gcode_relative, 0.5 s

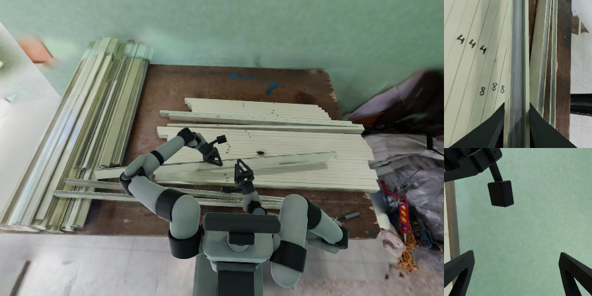R 346 -11 272, 90 36 24, -23 -7 97, 76. L 402 70 170, -32 -67 -67, -83 -14 53, 18. Camera -149 43 1185, 53 2 -85, 4 -100 0

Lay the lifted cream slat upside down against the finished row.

T1 G91 G1 X0.0 Y0.0 Z0.0 A0.0 B0.0 C0.0 S76.6
T2 G91 G1 X-0.5 Y-18.8 Z68.7 A-3.1 B18.6 C3.0 S0.0
